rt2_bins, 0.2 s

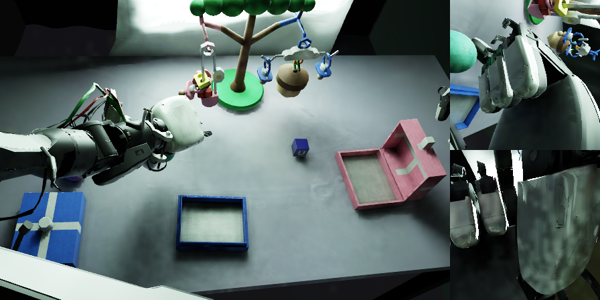R 382 -302 183, -4 56 -83, -100 -7 0, 35, tips 14 102 79, 14 41 83, 21 74 13, 39 72 5, 56 71 -7. L 410 223 75, 2 0 -100, 58 -81 1, 32, tips 25 -98 79, 27 -40 81, 20 -73 15, 36 -72 4, 53 -71 -8. Camera -5 209 702, 54 -14 -83, -9 -99 11

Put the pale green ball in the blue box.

0 128 128 128 128 128 128 170 128 128 128 128 128 128 128 128 128 128 128 128 128 128 128 109 114 128 128 128 128 255 128 128 128 128 128 128 128 128 128 128 128 128 128 128 128
